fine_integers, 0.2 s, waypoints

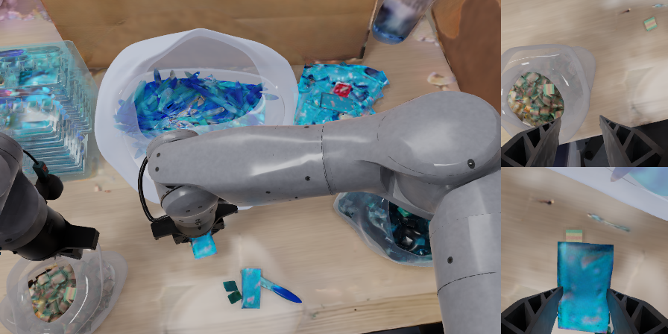R 361 38 98, 0 -1 -100, 20 -98 1, 32. L 310 226 223, 0 0 -100, -22 -97 0, 30. Camera 97 -15 843, 46 -7 -88, -14 -99 0
36059,3839,9773,31199,3183,3,3246,31045,22627,22268,31186,-3527,54,3028

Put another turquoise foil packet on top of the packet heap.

38513,3819,10071,31580,2270,482,2539,31055,22627,22287,31184,-3524,54,3047
